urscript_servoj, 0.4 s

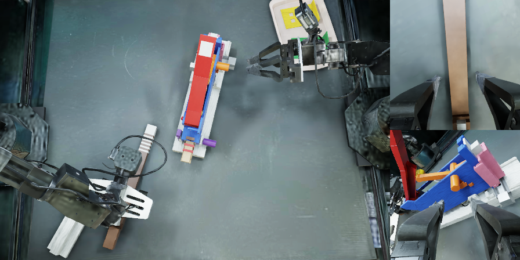R joints -43 -7 66 -49 -54 65, 128 -126 139, 7 97 -24, 73 -21 -65, 31. L joints -33 11 32 18 52 -115, -134 170 15, 24 -8 -97, -35 -94 0, 46. Camera -199 8 874, 24 0 -97, -4 -100 -1
servoj([-0.7539, -0.1257, 1.1529, -0.8566, -0.9426, 1.1430]) # right
rq_move(123) # right
servoj([-0.5713, 0.1860, 0.5531, 0.3213, 0.9033, -2.0002]) # left
rq_move(61) # left

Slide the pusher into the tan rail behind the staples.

servoj([-0.5665, 0.1869, 0.5511, 0.3186, 0.9062, -2.0007]) # left
rq_move(79) # left
